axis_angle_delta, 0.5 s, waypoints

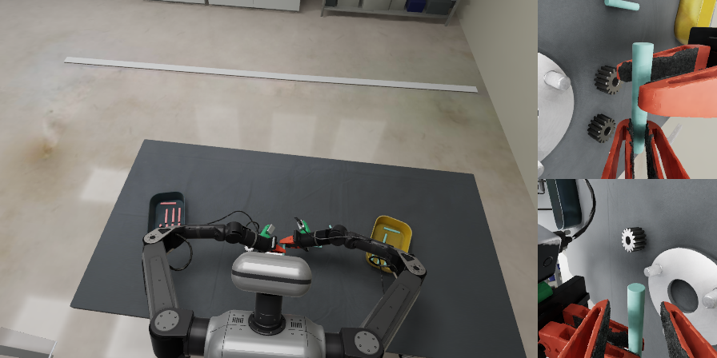R 409 -47 127, 2 82 -58, -1 -58 -82, 36. L 374 -34 127, -1 -82 -58, -2 -58 82, 8. Camera -107 -3 1363, 56 4 -83, 9 -100 2

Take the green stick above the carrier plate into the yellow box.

right position: 0.0 0.1 0.0; rotation: 0.70 -0.02 0.72 0.1; gripper: 0.0
left gripper: 0.0
